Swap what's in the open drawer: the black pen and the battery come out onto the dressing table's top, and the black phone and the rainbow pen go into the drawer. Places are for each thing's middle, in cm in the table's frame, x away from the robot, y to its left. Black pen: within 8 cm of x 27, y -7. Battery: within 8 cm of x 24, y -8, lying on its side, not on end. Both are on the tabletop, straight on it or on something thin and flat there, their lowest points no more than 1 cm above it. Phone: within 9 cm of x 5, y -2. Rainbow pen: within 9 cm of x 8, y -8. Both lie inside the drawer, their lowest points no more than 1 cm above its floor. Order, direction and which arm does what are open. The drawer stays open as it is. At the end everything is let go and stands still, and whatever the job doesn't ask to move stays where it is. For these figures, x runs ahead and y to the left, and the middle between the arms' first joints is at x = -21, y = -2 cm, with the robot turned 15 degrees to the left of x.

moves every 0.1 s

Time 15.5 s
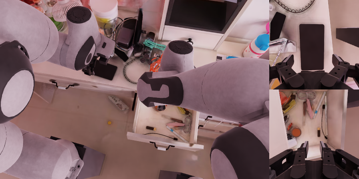C572 R522734307493596474477473406026e549582254 L458729350500600499467499406085e434579280

R489518487498498500500 L501506502
R492523486498498500500 L501502501
R493523486
R494525491
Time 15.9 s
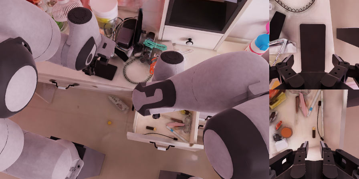C572 R518742301494595471480470407026e547585261 L458730350500600500467500406085e434579282

R497526493
R497532489
R497531492
R498523496
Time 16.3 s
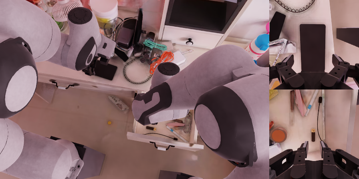C572 R517754297494595471480470407026e547591271 L458730350500600500467499406085e434579282

R499517497
R499515497
R499513498
R499509500
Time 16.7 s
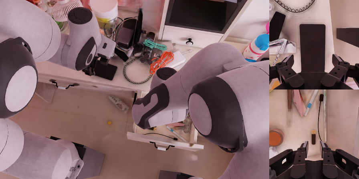C572 R517760295494595471480470407026e545596276 L458730350500600499467499406085e434579282

R499507500
R500506499
R499508499
R499509499
